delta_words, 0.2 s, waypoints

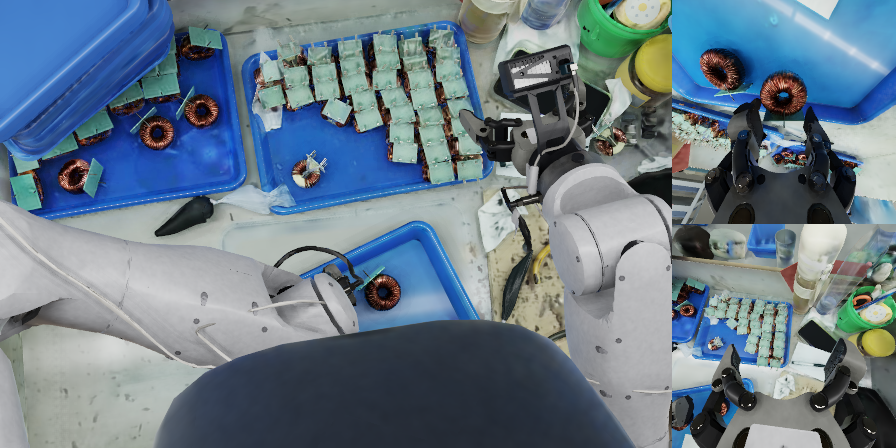R 205 814 299, -23 56 80, 96 -1 28, 121. L -27 978 78, 4 98 19, -85 13 -51, 53. Camera 1034, 0 98 18, 100 0 0

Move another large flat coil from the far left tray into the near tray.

L down 22 near 2 tipaway 0 close 41
